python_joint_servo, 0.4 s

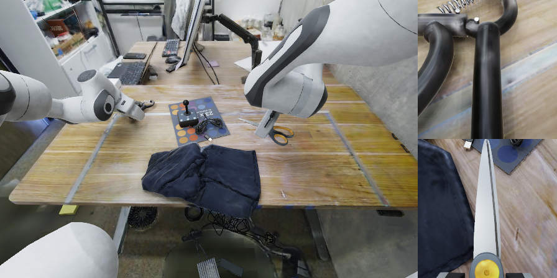R joints 11 10 -1 -138 23 155 -25, 512 -163 148, 11 19 -98, 86 -51 0, 25. L joints 48 64 -40 -89 40 154 69, 722 400 26, 34 -17 -93, -46 -89 0, 21. Camera 11 24 616, 69 1 -73, 0 -100 -2
right.servo_j([0.184, 0.180, -0.024, -2.410, 0.409, 2.700, -0.444])
right.gripper.move(0.025)
left.servo_j([0.844, 1.121, -0.696, -1.554, 0.706, 2.690, 1.208])
left.gripper.move(0.021)

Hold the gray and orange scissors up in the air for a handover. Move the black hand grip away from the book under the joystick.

right.servo_j([0.277, 0.169, 0.084, -2.351, 0.328, 2.602, -0.530])
right.gripper.move(0.000)
left.servo_j([0.840, 1.172, -0.719, -1.500, 0.699, 2.671, 1.275])
left.gripper.move(0.000)
